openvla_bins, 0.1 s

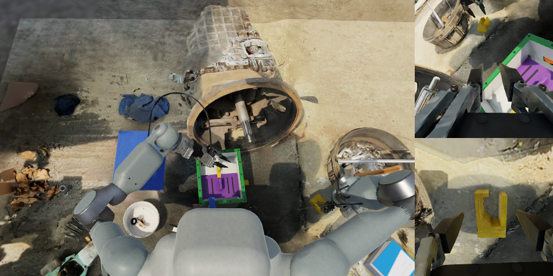R 542 305 1479, 1 39 92, -79 57 -24, 72. L 82 106 1339, 80 38 46, -50 85 18, 23. Camera 1583, -1 -38 -93

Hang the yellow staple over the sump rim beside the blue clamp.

128 128 128 128 128 128 185 129 127 129 128 128 128 59
